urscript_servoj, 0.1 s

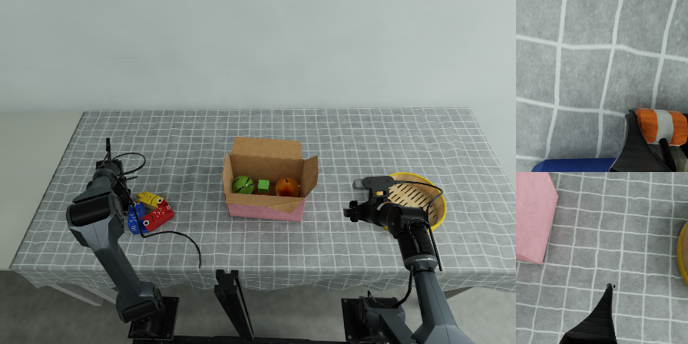R joints -2 56 -46 4 51 -8, 248 -284 187, 57 4 -82, 7 -100 0, 60. L joints 22 111 -72 11 54 -82, 324 475 19, -4 16 -99, 99 13 -2, 32. Camera -154 -21 939, 57 3 -82, 2 -100 -2
servoj([-0.0267, 0.9856, -0.8072, 0.0774, 0.8830, -0.1413]) # right
rq_move(102) # right
servoj([0.3867, 1.9335, -1.2601, 0.1848, 0.9446, -1.4341]) # left
rq_move(172) # left

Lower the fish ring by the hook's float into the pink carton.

rq_move(101) # right
servoj([0.3764, 1.8997, -1.2445, 0.2057, 0.9437, -1.4570]) # left
rq_move(255) # left
